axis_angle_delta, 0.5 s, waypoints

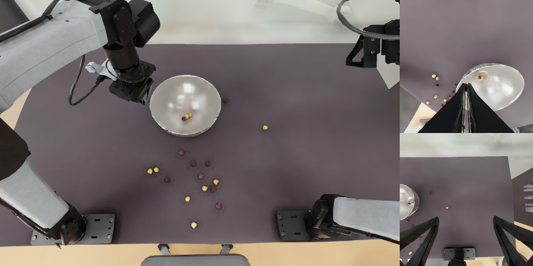R 279 -357 310, 47 0 -88, 0 -100 0, 98. L 302 138 152, 2 -2 -100, 91 -42 3, 7. Camera -33 -2 617, 45 -2 -89, -2 -100 1

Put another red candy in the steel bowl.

right position: 0.0 0.0 0.0; rotation: -0.15 -0.98 0.10 0.1
left position: 1.6 -5.4 -2.6; rotation: 0.66 -0.12 -0.75 10.7; gripper: 0.6
